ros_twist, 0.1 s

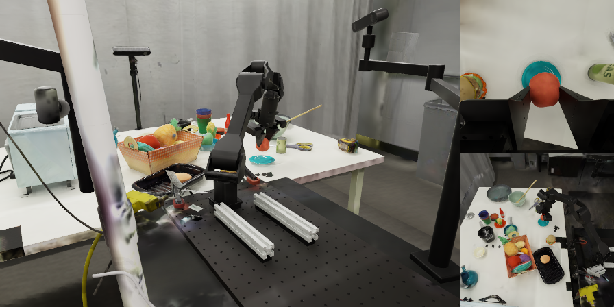R 355 -358 76, 18 5 -98, 23 -97 -1, 34. Camera -684 375 477, 82 -47 -33, -50 -87 -1

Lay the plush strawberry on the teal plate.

twist: {linear: {x: 0.003, y: 0.005, z: 0.003}, angular: {x: 0.07, y: 0.00, z: -0.03}}
gripper: {position: 0.023}
